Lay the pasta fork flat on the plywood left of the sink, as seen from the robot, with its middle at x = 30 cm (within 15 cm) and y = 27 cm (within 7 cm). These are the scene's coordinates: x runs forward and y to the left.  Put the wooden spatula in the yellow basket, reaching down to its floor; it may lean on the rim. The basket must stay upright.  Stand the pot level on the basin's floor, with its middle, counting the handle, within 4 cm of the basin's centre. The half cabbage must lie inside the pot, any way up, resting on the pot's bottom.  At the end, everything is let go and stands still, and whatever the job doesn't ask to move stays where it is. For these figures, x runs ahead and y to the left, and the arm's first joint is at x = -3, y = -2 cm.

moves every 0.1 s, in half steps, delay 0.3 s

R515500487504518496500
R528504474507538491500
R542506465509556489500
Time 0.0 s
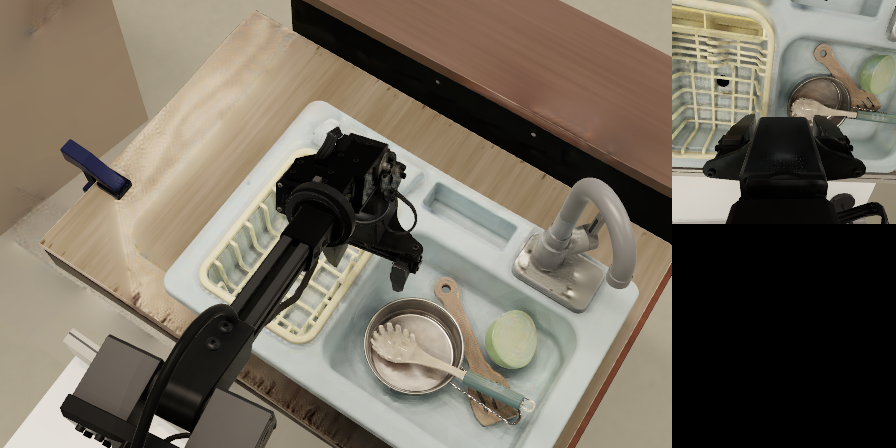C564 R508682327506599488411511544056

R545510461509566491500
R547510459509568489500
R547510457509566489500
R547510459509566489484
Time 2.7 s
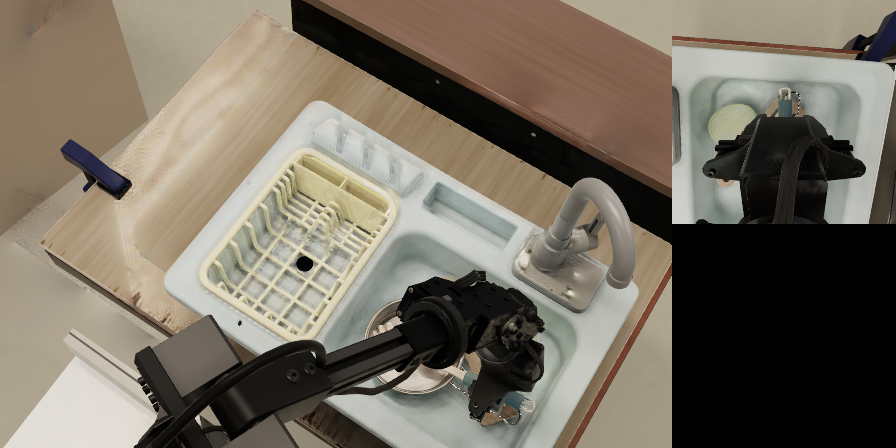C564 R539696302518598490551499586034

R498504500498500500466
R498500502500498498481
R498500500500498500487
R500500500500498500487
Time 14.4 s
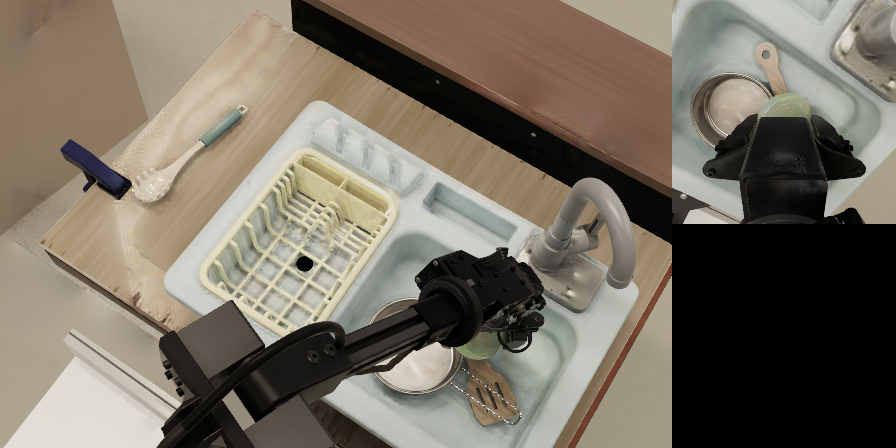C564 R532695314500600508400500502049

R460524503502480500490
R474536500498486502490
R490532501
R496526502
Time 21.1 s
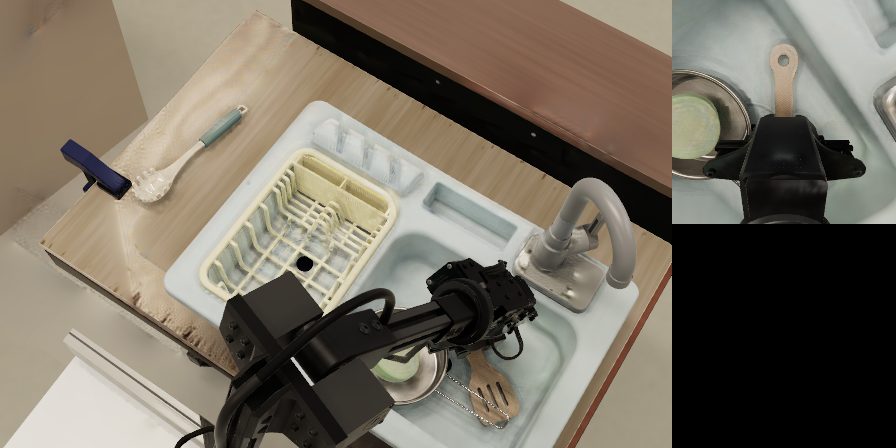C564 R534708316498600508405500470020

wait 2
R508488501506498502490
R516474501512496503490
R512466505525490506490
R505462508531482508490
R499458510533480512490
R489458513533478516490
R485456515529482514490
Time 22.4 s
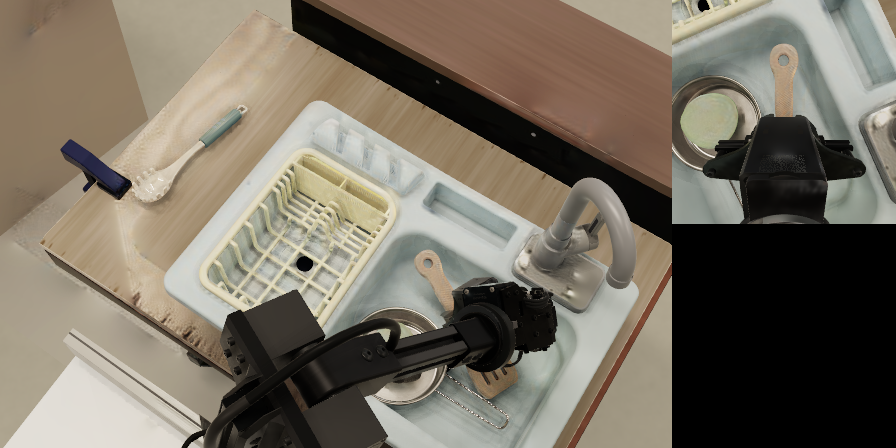C564 R530700321477591536415500447020

R463460515509490509490
R457460515507492510490
R457462517507496508490
R448460524506498504490
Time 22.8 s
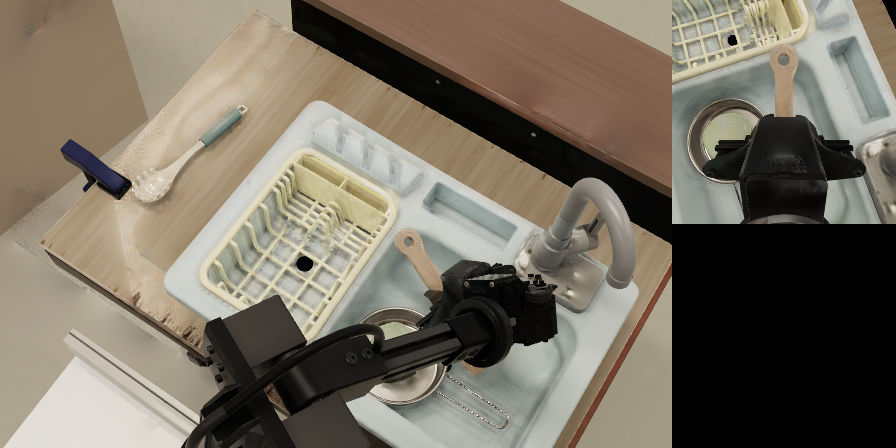C564 R526693325468585542420500440020

R436456531506500500490
R412446536
R395440542
R383454545502496496490
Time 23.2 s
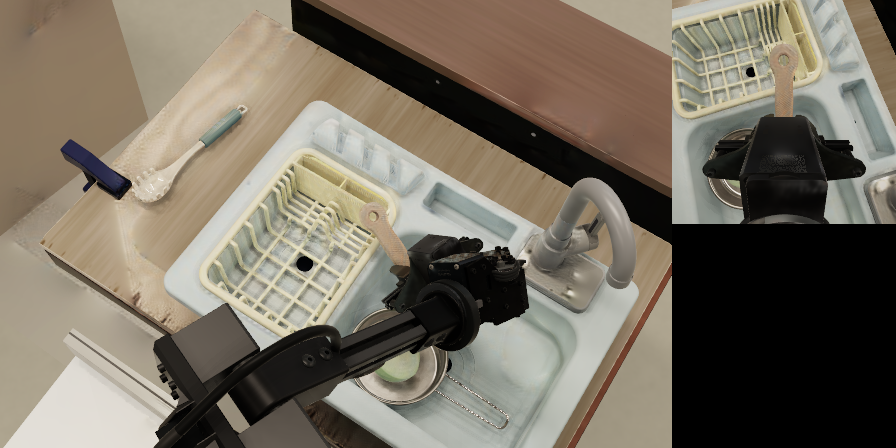C564 R516687329464582543422499437020

R381474545500496494490
R404522529500494498490
R429562515502492502490
R464572501
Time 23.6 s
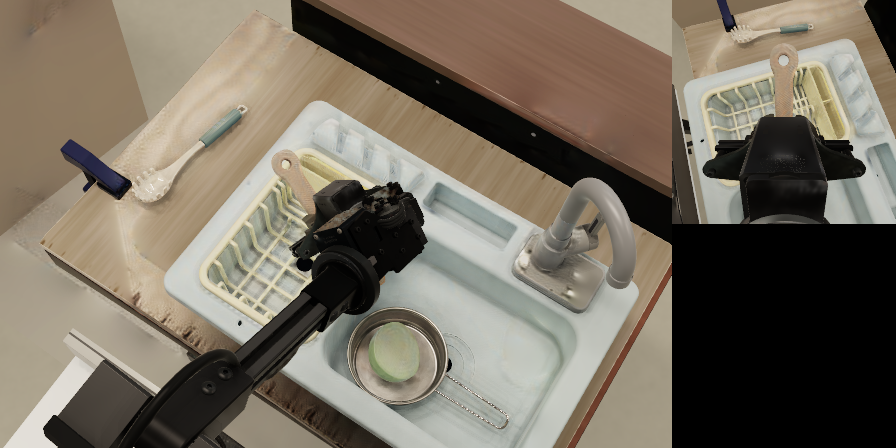C564 R494678338465583544421499439020

R486570495
R500546498
R502530496
R502510500
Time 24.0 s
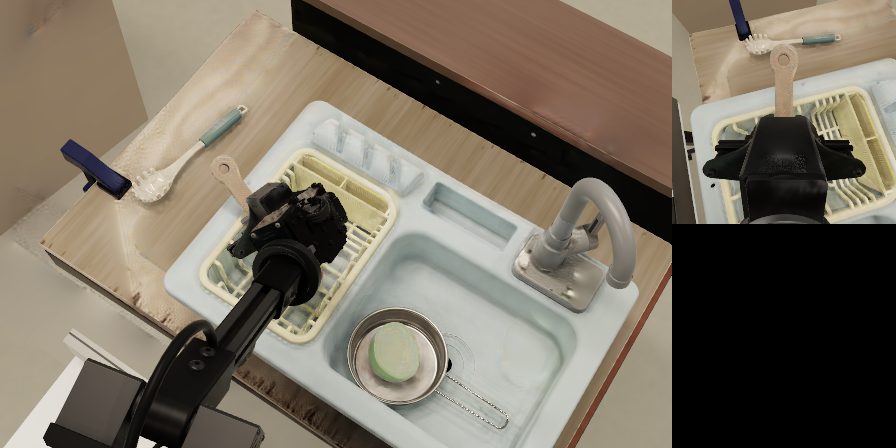C564 R482690342464582544423500437020

hold
hold
hold
R502500500500502502514
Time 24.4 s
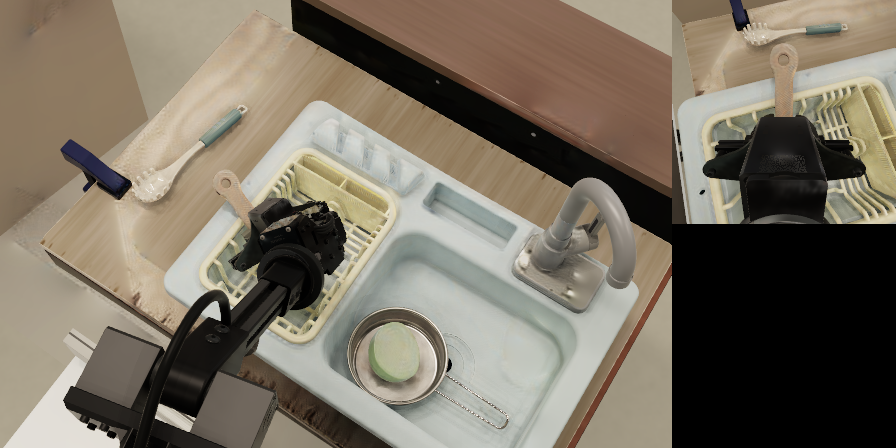C564 R482695341463582543423499436020

R500498500500502500511
R506478498502500498508
R512458497
R512436497
R508424499
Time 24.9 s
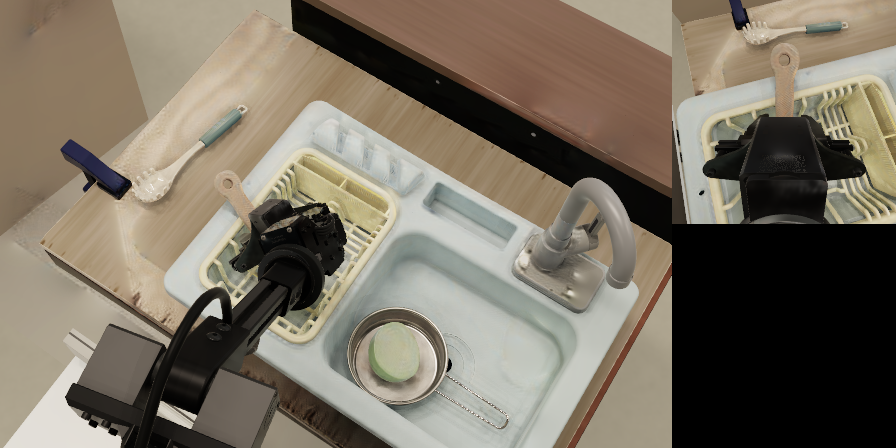C564 R482695341464583543423499437030

R504426502
R502434502
R502454502
R502468500
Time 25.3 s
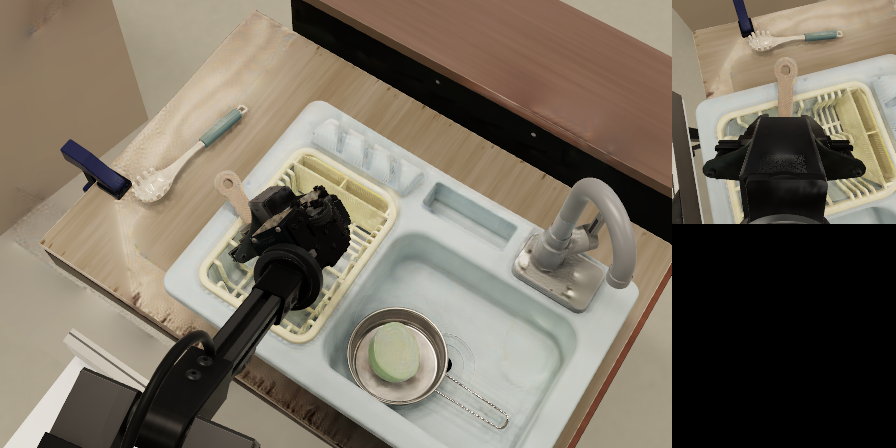C564 R483685340464583542423499436030

R500480498
R502486498
R500490498
R500490498
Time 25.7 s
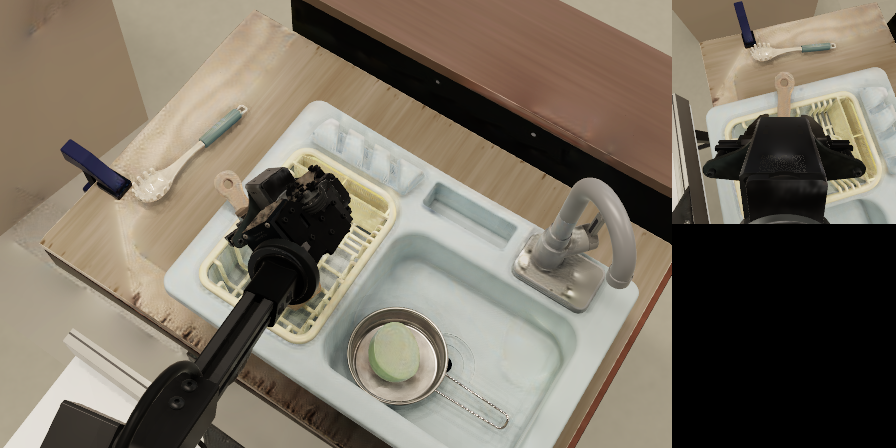C564 R483679340464583543423500436030

R500490498
R500490498
R502492500
hold
hold
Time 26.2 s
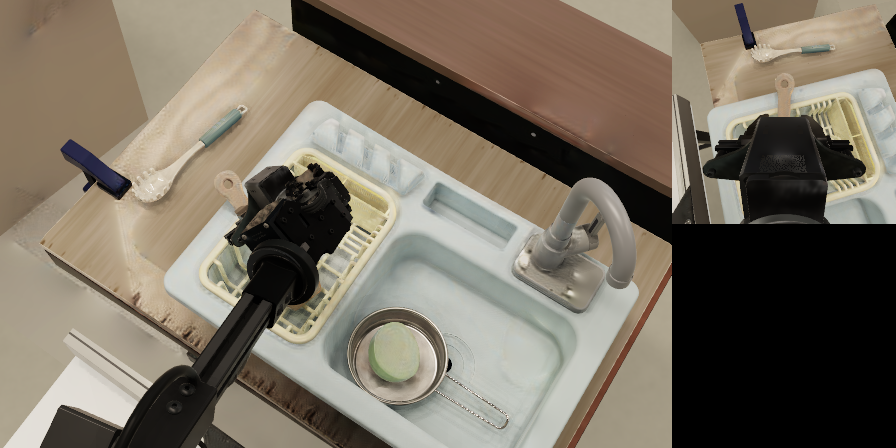C564 R483678340464583543423500436030

hold
hold
hold
hold
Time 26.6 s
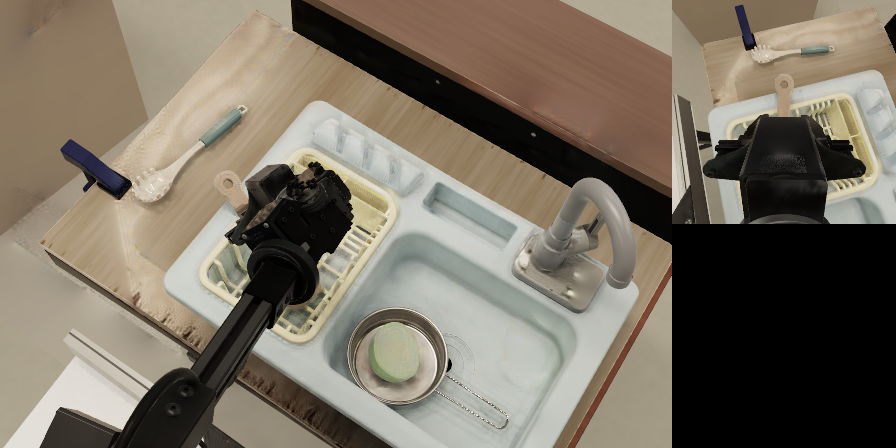C564 R483677340464582544423500436030

hold
hold
hold
hold
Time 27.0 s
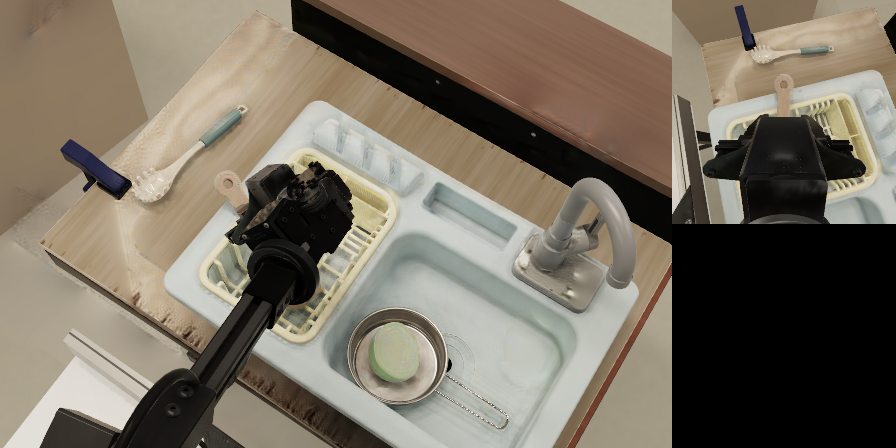C564 R483677340464582544423500436030

hold
hold
hold
hold
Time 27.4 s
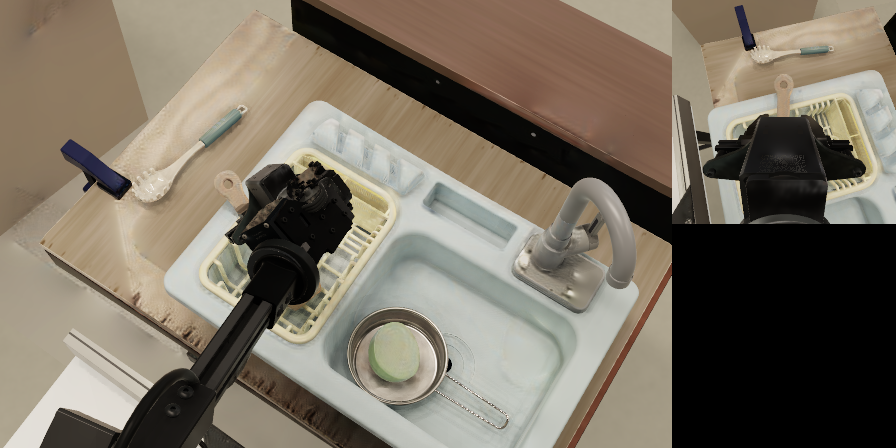C564 R483677340464582544423500436030

done
